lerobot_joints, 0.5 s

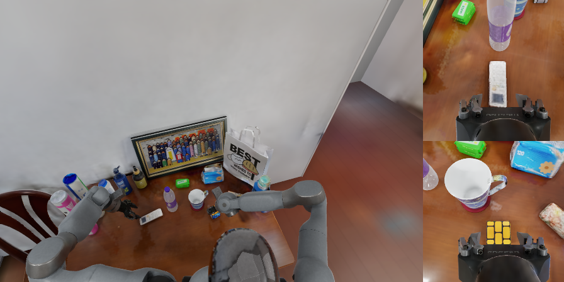R joints 19 74 -83 97 132 -22 50, 483 62 86, 36 20 -91, 50 -87 0, 70. L joints 120 9 -55 -80 -43 11 56, 439 484 123, 21 -35 -91, -87 -50 -1, 65. Camera -106 50 1297, 68 2 -73, 2 -100 -2
{"right_j1.pos": 19.2, "right_j2.pos": 73.5, "right_j3.pos": -83.4, "right_j4.pos": 96.9, "right_j5.pos": 132.2, "right_j6.pos": -21.8, "right_j7.pos": 50.4, "right_grip.pos": 69, "left_j1.pos": 119.8, "left_j2.pos": 8.7, "left_j3.pos": -54.8, "left_j4.pos": -79.7, "left_j5.pos": -43.2, "left_j6.pos": 11.0, "left_j7.pos": 55.9, "left_grip.pos": 64}

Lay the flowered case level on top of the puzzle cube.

{"right_j1.pos": 25.6, "right_j2.pos": 69.0, "right_j3.pos": -89.9, "right_j4.pos": 90.6, "right_j5.pos": 115.0, "right_j6.pos": -36.7, "right_j7.pos": 23.9, "right_grip.pos": 79, "left_j1.pos": 119.8, "left_j2.pos": 8.7, "left_j3.pos": -54.8, "left_j4.pos": -79.7, "left_j5.pos": -43.2, "left_j6.pos": 11.0, "left_j7.pos": 55.9, "left_grip.pos": 65}
